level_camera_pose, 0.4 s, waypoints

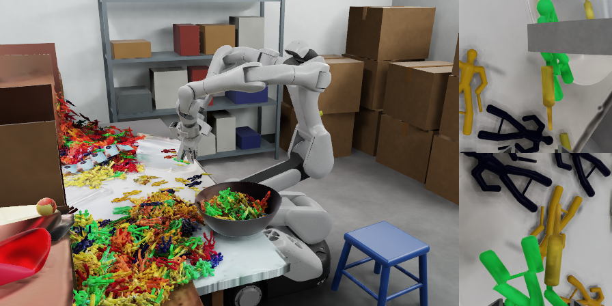R -240 741 1950, -33 84 -42, -14 -48 -86, 38. L -171 717 1879, 1 87 49, 38 -45 81, 23. Camera 833, 0 34 94, 100 0 0
R440685737467584458486452414038 L457679720501587549538455581023

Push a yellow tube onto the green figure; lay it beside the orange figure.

R433687749474594476489472405031 L459672716501593536544467584024
